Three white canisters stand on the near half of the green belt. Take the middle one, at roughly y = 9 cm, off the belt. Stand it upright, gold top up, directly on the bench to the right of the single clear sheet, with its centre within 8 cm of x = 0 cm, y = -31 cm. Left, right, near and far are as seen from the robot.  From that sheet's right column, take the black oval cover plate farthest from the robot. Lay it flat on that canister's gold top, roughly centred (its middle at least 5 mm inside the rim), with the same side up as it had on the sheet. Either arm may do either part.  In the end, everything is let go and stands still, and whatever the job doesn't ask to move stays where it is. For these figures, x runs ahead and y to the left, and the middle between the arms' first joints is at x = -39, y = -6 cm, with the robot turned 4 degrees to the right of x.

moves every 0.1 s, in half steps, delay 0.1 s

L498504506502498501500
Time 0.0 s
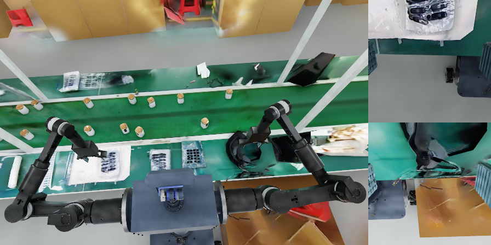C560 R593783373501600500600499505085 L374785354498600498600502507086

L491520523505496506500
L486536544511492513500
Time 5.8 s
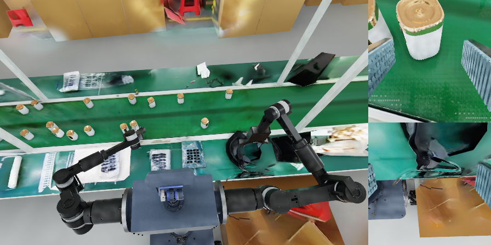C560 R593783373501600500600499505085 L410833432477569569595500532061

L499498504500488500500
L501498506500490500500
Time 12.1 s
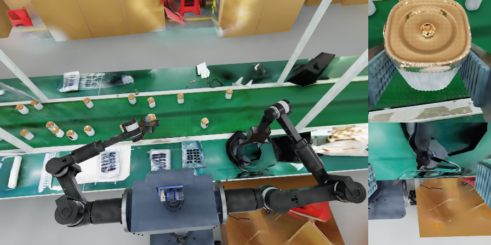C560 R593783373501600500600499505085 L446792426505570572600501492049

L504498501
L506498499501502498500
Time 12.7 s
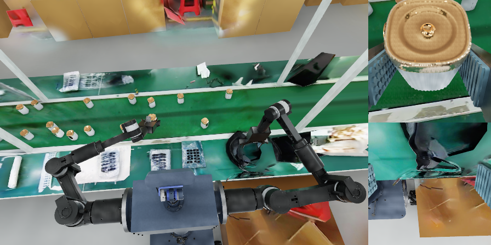C560 R593783373501600500600499505085 L447791426507569572600500491049

hold
hold
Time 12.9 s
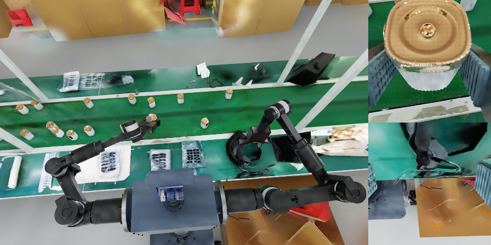C560 R593783373501600500600499505085 L448791425507569572600500490049

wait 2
L509506501499502502500
L536522504499510502500
L572548502498518503500
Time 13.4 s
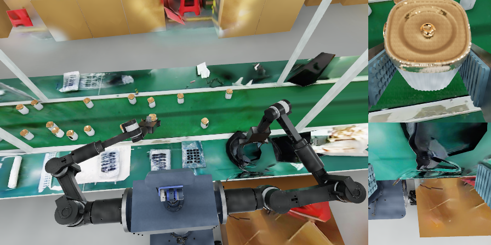C560 R593783373501600500600499505085 L449792426508570571599501488049

L607570498497524505500
L641588485497532505500
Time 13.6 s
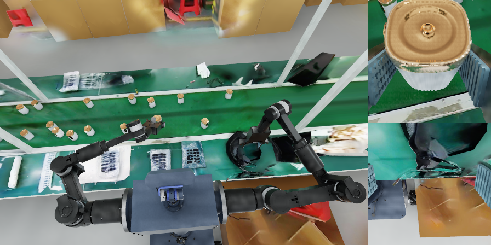C560 R593783373501600500600499505085 L458798426512571570598502481049

L665600468496536502500
L684606450497540500500
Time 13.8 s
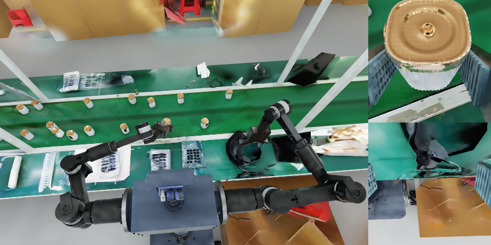C560 R593783373501600500600499505085 L478810424522572566594504466049

L693600429497540500500
L700594407497540498500
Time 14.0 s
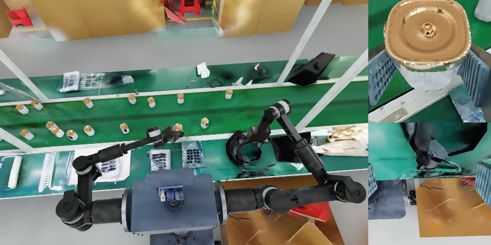C560 R593783373501600500600499505085 L493819419529572563589504455049

L698578391498540496500
L679558387501536496500
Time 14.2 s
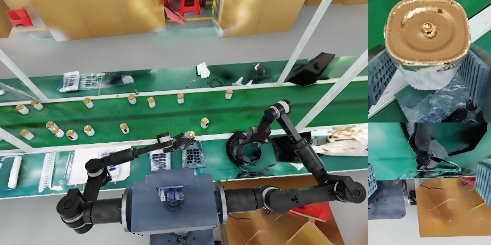C560 R593783373501600500600499505085 L514828409538573557581503442049

L665542387500532493500
L637526399500526493500
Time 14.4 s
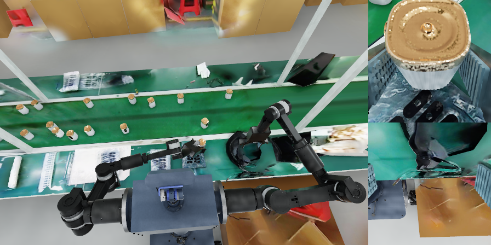C560 R593783373501600500600499505085 L536835395548571550571501430049

L596512424501518496500
L557504452502512497500
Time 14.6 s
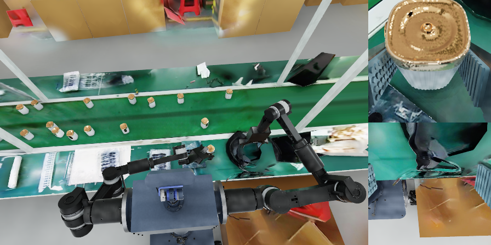C560 R593783373501600500600499505085 L547837386553570547566500425049

L521502481
L505500496
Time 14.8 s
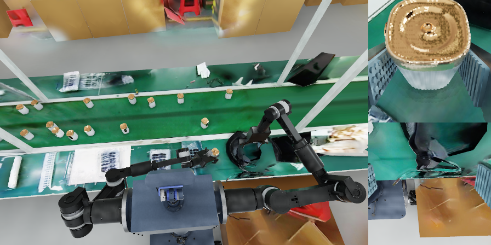C560 R593783373501600500600499505085 L550837384555570546564500423049

hold
hold
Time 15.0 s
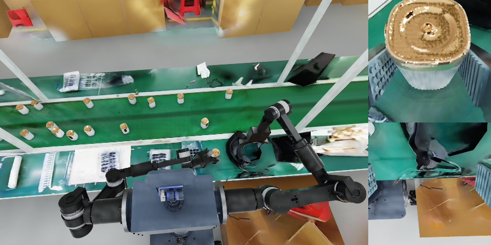C560 R593783373501600500600499505085 L550837383555569546564500423049

hold
R500500500500500500460 L500502500
R500500500500500500460 L500504500
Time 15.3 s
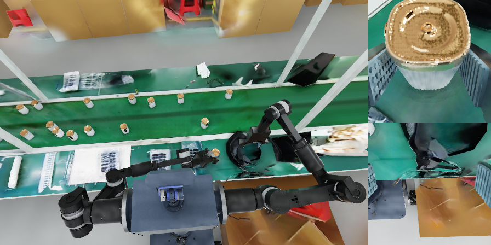C560 R593783373501600500600499505081 L550837383555569546564500423049

R500500500500500500460 L500506500
R500500500500500500471 L500506500
